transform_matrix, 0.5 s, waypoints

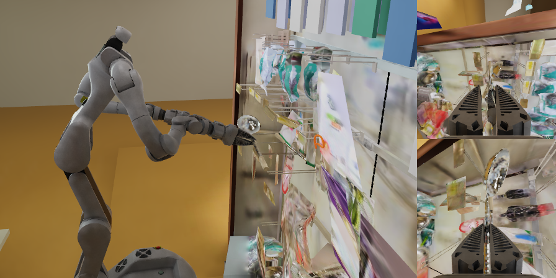R 630 -11 116, 92 14 -36, 38 -7 92, 15. L 441 157 145, 94 -26 -25, 23 -7 97, 42. Base. Camera 45 -1823 816, 18 92 -34, 98 -20 0
right matrix: -0.105 0.375 0.921 0.630 0.987 -0.073 0.142 -0.011 0.120 0.924 -0.363 0.116; gripper: 0.015
left matrix: 0.265 0.235 0.935 0.441 0.964 -0.072 -0.255 0.157 0.008 0.969 -0.245 0.145; gripper: 0.042
base: 0.000 0.000 0.000

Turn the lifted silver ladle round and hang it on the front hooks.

right matrix: -0.027 0.495 0.869 0.688 0.991 -0.103 0.090 0.028 0.134 0.863 -0.487 0.099; gripper: 0.000
left matrix: 0.265 0.235 0.935 0.442 0.964 -0.072 -0.255 0.157 0.008 0.969 -0.246 0.145; gripper: 0.044
